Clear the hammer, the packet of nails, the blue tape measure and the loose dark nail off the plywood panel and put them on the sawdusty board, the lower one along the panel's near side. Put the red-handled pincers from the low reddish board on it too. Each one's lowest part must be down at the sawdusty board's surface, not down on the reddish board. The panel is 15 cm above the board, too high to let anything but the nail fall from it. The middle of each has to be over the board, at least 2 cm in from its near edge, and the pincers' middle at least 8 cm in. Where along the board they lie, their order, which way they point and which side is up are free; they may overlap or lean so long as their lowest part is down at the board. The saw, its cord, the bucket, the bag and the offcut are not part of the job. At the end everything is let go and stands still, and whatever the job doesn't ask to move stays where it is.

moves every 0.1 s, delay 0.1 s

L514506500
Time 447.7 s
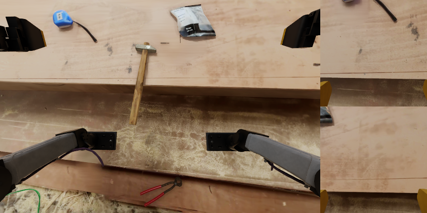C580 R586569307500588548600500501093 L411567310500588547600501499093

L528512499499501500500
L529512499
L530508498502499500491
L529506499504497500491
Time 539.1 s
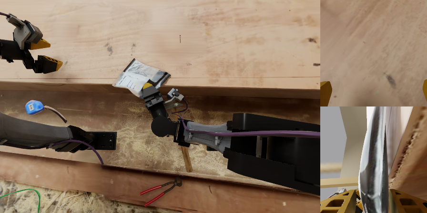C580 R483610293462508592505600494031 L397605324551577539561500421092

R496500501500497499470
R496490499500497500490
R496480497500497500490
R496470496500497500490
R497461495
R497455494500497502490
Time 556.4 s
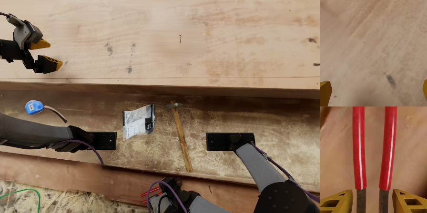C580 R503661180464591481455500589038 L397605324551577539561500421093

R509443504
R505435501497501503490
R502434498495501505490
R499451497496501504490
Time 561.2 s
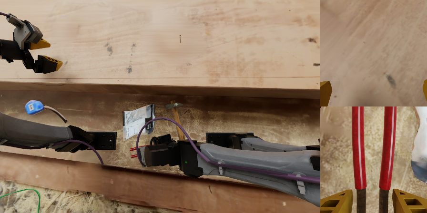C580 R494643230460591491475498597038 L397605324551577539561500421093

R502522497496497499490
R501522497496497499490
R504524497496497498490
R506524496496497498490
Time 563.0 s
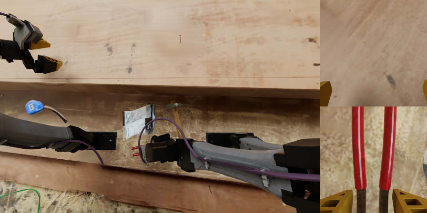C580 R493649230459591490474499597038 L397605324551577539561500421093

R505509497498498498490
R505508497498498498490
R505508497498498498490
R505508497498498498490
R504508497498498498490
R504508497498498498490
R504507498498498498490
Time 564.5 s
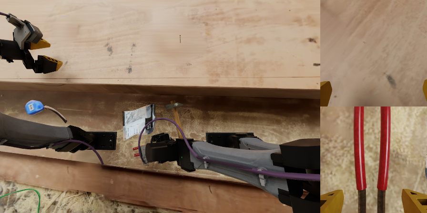C580 R492649229456589489473499596059 L397605324551577539561500421093

R513510500499499494500
R514511500499499493500
R515511500499499493500
R517497501499499493500
R520484502499499493500
R524468502499499493500
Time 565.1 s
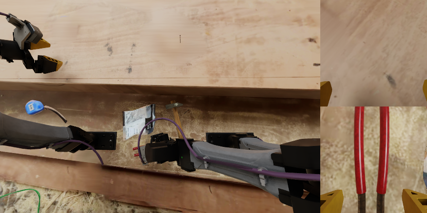C580 R491648229455588488473499596060 L397605324551577539561500421093

R525458503499499493500
R525454502499499491517
R527456502499499488517
R528462501499499486526
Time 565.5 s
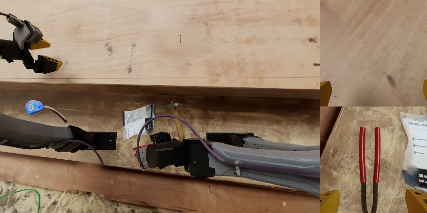C580 R490628230449585488474497596076 L397605324551577539561500421093

R529468500499499485517
R529486500499499485510
R528500500499499486500
R527510500499499487500
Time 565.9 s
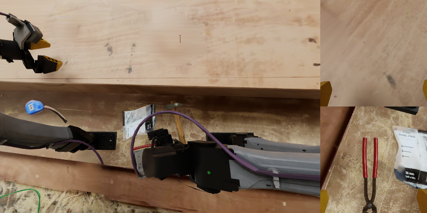C580 R492617230451586488474498596092 L397605324551577539561500421093

R523511500499499488500
R520509500499499490500
R518508500499499491500
R517507500499499491500
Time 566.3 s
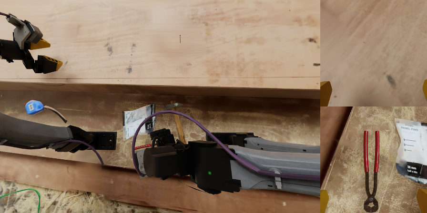C580 R493618230454588488474499596092 L397605324551577539561500421093

R517507500499499492500
R517507500499499492500
R516507500499499492500
R516507500499499492500
R516507500499499492500
R516507500499499492500
R516507500499499492500
R515506500499499493500
R512505500500499494500
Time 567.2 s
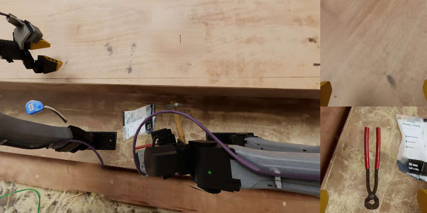C580 R495619230457589488473500596092 L397605324551577539561500421093

R509503499500499496500
R506502499500500497500
R505501499
R504501499
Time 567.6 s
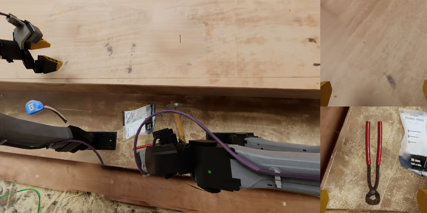C580 R497619230459590487473501596092 L397605324551577539561500421093

R504501499
R504501499
R504501499
R504501499
R503500499
R502500499
hold
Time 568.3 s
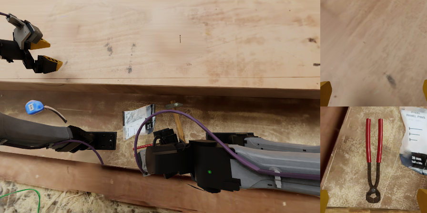C580 R498620230460591487473501596092 L397605324551577539561500421093

hold
hold
hold
hold
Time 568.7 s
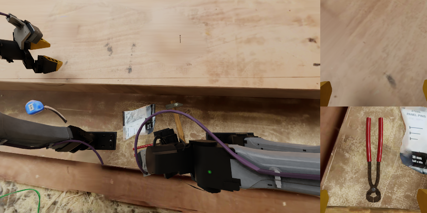C580 R498620230461591487473501596092 L397605324551577539561500421093

hold
hold
hold
hold
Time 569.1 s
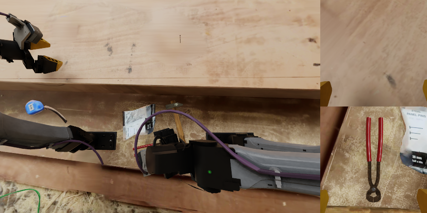C580 R498620230460591487473501596092 L397605324551577539561500421093

hold
hold
hold
hold
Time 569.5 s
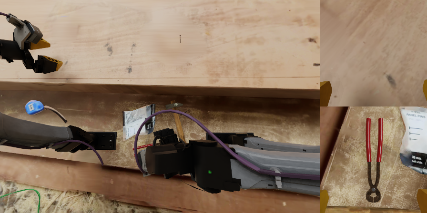C580 R498619230460591487473501596092 L397605324551577539561500421093

done
